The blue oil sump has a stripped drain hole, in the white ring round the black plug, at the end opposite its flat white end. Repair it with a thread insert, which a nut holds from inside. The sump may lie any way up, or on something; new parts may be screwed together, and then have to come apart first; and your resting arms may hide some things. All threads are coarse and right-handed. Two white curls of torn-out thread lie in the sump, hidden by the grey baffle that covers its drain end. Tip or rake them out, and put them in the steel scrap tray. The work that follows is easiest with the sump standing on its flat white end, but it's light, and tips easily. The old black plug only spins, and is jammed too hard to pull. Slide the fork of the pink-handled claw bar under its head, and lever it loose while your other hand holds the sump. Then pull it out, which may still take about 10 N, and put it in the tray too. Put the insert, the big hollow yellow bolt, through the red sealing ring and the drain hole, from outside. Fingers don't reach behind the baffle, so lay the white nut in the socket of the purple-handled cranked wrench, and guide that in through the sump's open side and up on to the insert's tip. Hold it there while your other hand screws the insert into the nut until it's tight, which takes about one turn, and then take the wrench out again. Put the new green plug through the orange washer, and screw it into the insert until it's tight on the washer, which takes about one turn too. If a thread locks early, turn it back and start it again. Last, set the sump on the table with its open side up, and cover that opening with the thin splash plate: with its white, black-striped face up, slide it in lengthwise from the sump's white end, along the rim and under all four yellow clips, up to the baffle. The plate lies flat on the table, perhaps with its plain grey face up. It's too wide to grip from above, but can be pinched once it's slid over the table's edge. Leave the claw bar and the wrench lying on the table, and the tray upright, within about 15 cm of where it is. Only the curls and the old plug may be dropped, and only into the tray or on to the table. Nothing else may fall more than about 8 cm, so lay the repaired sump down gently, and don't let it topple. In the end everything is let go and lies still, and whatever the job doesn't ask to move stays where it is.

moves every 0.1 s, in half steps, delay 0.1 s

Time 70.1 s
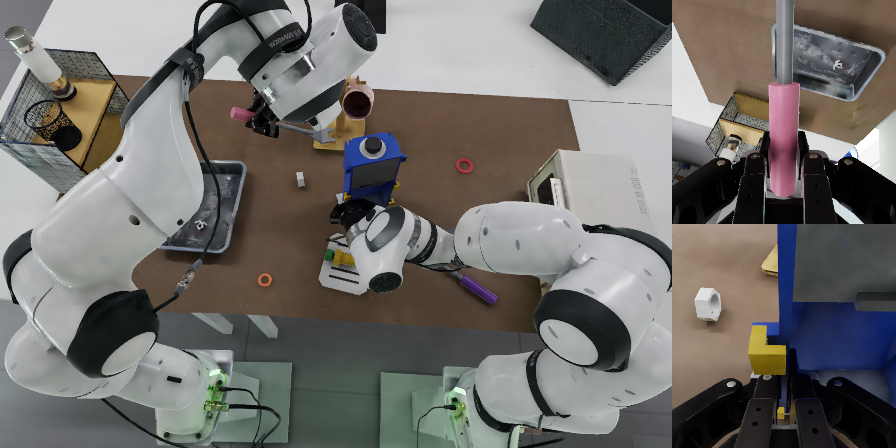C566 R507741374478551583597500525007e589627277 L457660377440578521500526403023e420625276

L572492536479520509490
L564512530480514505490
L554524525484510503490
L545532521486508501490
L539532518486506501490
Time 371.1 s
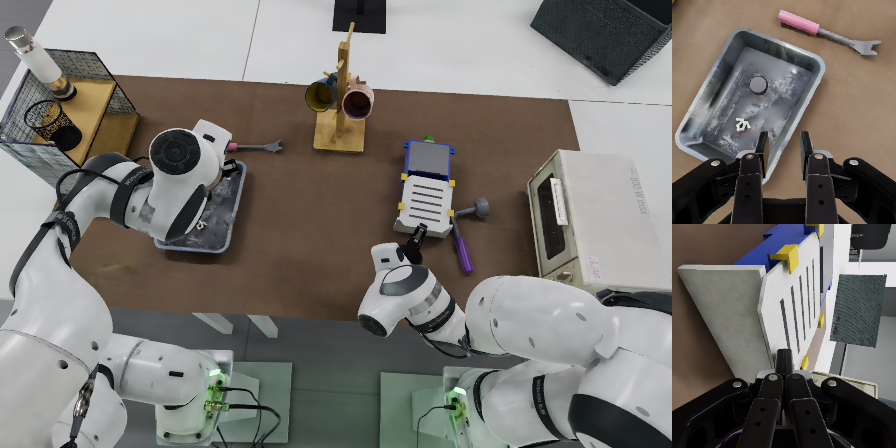C566 R558738351544539581520408534000e590622251 L427700362484590541593499538030e402630221

R495514484492500502500
R493514478492500502500
R494514472492500502500
R494514468492500502500
R496512464492502502500
R498512464492502502500
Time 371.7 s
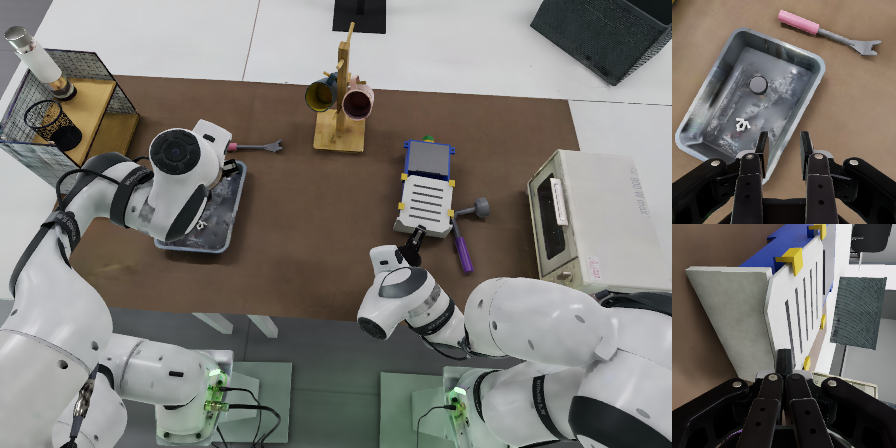C566 R557739350543539581519408534000e590622250 L427700362484590541593499538030e402630221

R500508470494502502500
R501502480
R503498484
R503498486
R503498486
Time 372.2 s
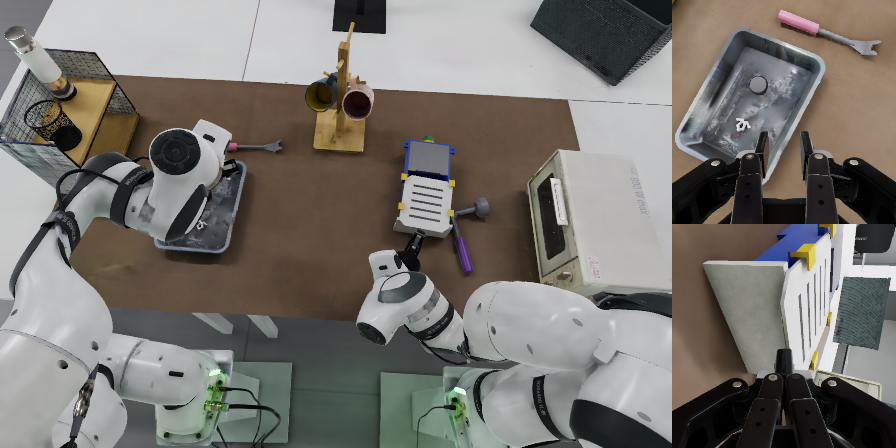C566 R557740347544540580519409536000e590622250 L427700362484590541593499538030e402630221

R501496490
R502496494
R502496496
hold
hold
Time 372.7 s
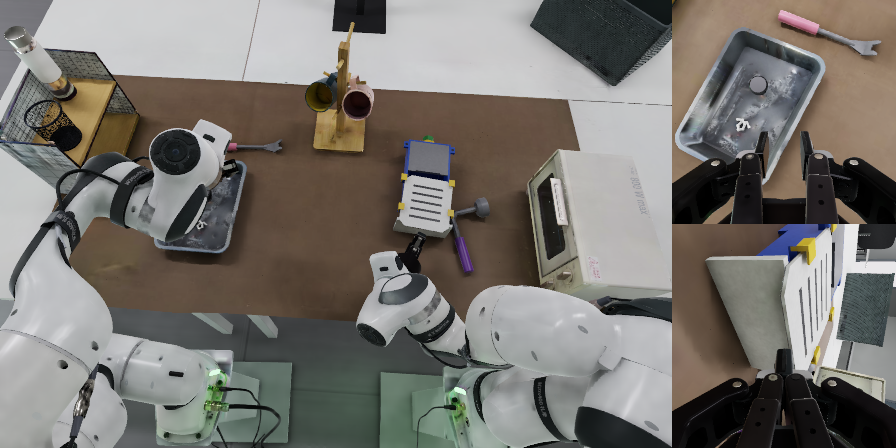C566 R557740346544542580521409536000e591621248 L427700362484590541593499538030e402630221

hold
hold
hold
hold
hold
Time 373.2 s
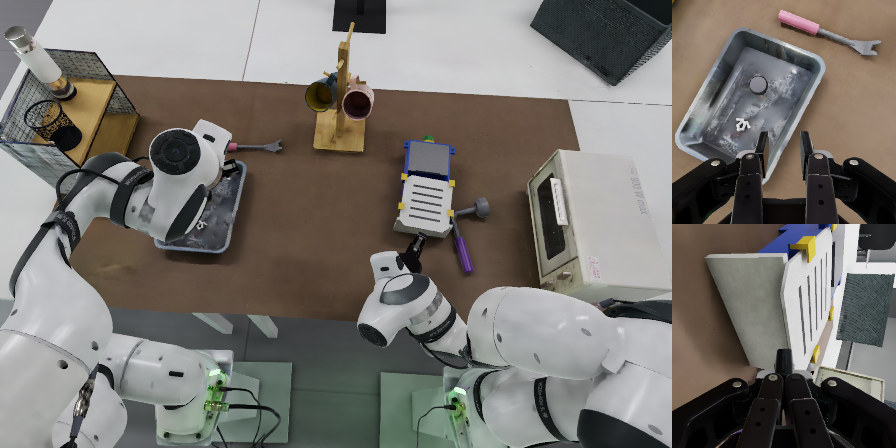C566 R557740346544542580520409536000e591621247 L427700362484590541593499538030e402630221

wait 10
R518502499
R538500498
R556500495
R568496492500500500500
R564488498
R556484505
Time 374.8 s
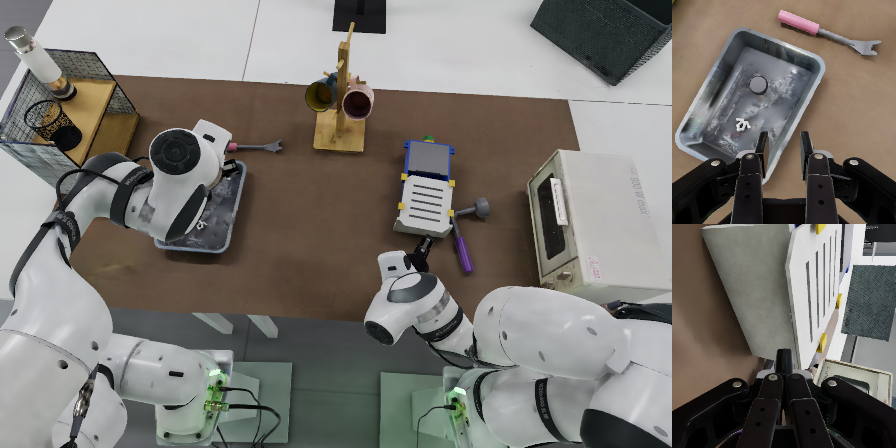C566 R565742345546544577522410538000e593621246 L427700362484590541593499538030e402630221

R541484514504494500500
R529486518504494500500
R523488519
R519490521
R517492521
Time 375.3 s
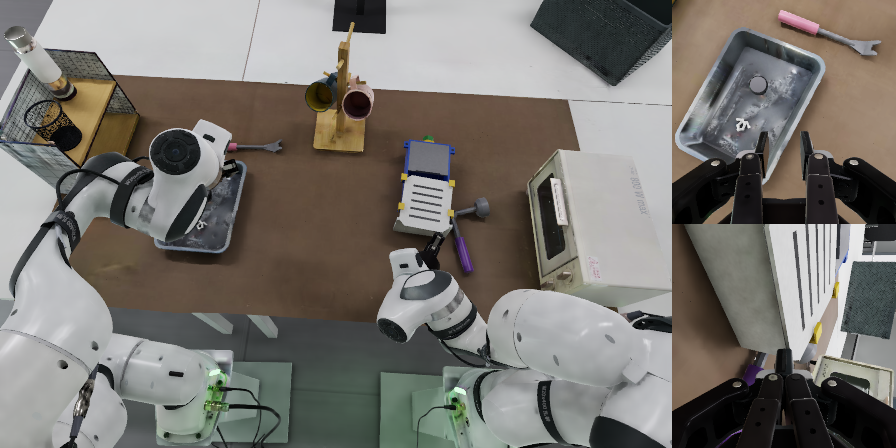C566 R569741347545544578522410538000e595621243 L427700362484590541593499538030e402630221

R517492523
R518492527
R516492529
R514494525
R508494526
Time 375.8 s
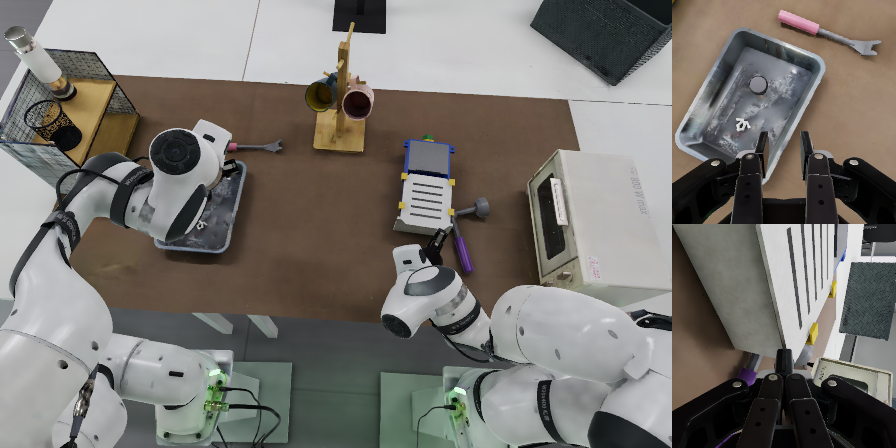C566 R571740349545543578522410537000e596621244 L427700362484590541593499538030e402630221

R506496526
R503496524
R501498520
R501500516
R501500514
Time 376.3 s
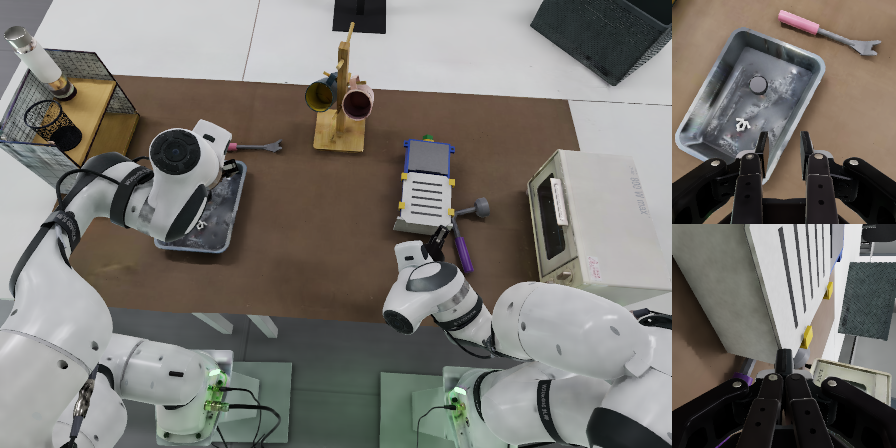C566 R572740351545543578522410537000e596621244 L427700362484590541593499538030e402630221

R501500514
R501500514
R501502512
R500502508
hold
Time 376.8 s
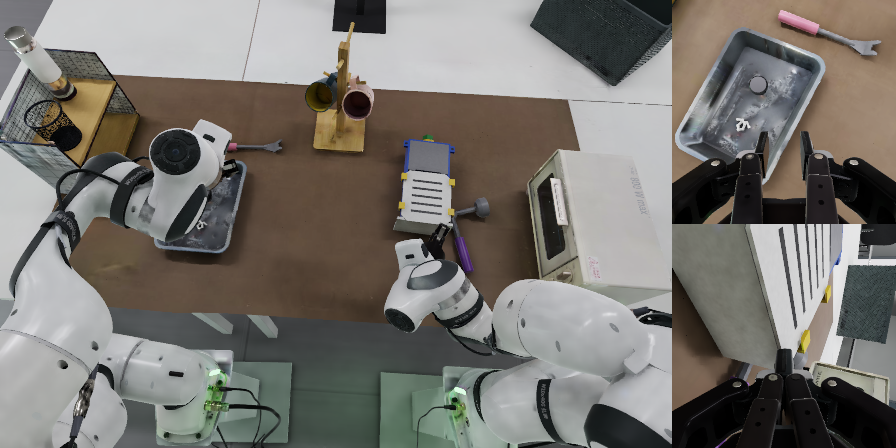C566 R572740353544543579521409537000e595621245 L427700362484590541593499538030e402630221

hold
hold
hold
hold
hold
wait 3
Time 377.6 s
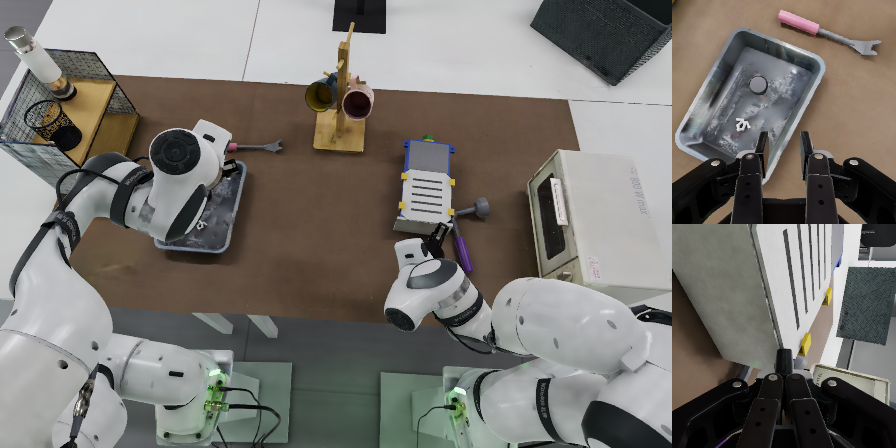C566 R572740353544543579521410537000e595621245 L427700362484590541593499538030e402630221

hold
R499480478500500500540
R495462456500500498540
R497424454500502498540
R501390454500500498537
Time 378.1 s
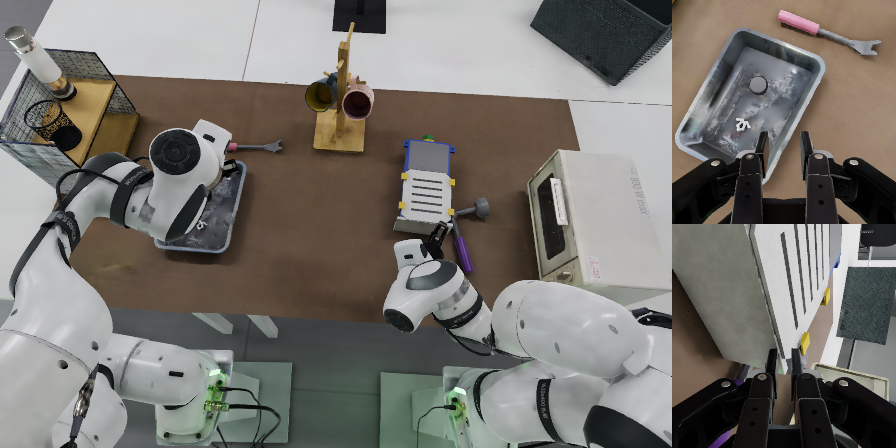C566 R570738351544543579521410537023e597622240 L427700362484590541593499538030e402630221

R506370462500500498527
R510366463500498500517
R512406467498498500508
R514448471
R512484473
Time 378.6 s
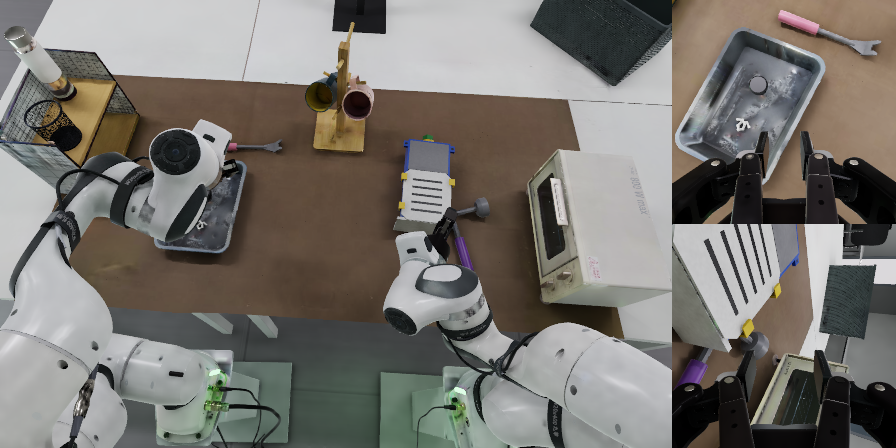C566 R570717349544540580520408534050e607625224 L427700362484590541593499538030e402630221

R511504477492500500500
R507510482492500500500
R505510484492500500500
R503506486
R501502490
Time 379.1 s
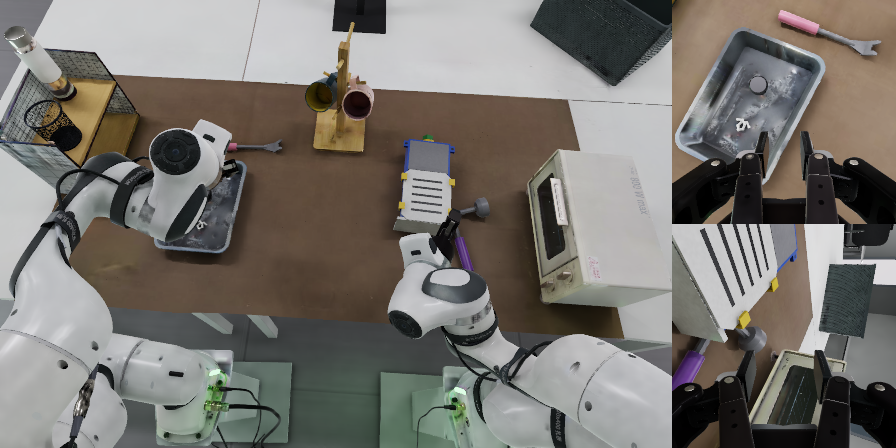C566 R571717347544542579520409537050e610626220 L427700362484590541593499538030e402630221

R502498494
hold
hold
hold
hold
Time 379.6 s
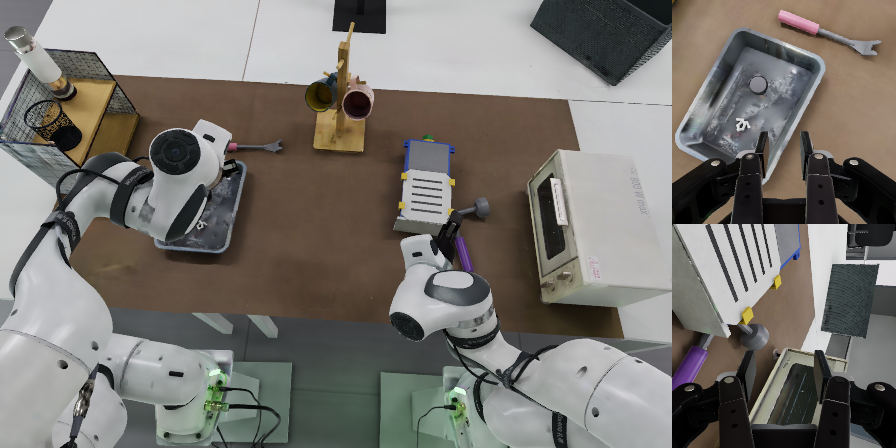C566 R571717346544542579520409537050e611627219 L427700362484590541593499538030e402630221

hold
hold
hold
hold
hold
